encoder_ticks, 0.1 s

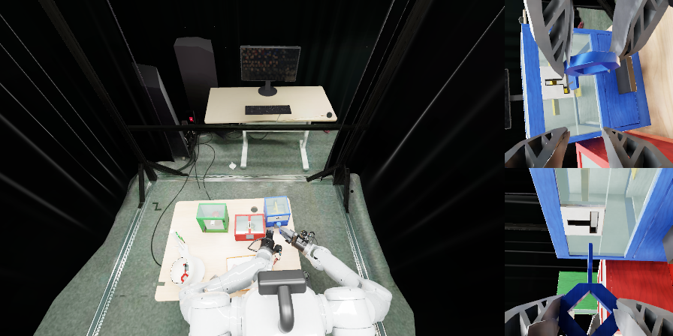R joints -80 -46 37 -75 121 16 40, 423 -94 120, 64 77 0, 0 0 -100, 40. L joints 72 -62 -19 -103 57 48 -13, 427 -38 130, 87 -28 -41, -40 11 -91, 24. Camera -57 72 1274, 64 -1 -77, -3 -100 -1
1141,1520,2473,1199,3422,2232,2506,40,2872,1337,1827,876,2697,2599,1895,24

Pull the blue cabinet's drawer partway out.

1141,1520,2473,1199,3422,2232,2506,0,2902,1315,1797,894,2748,2571,1881,24
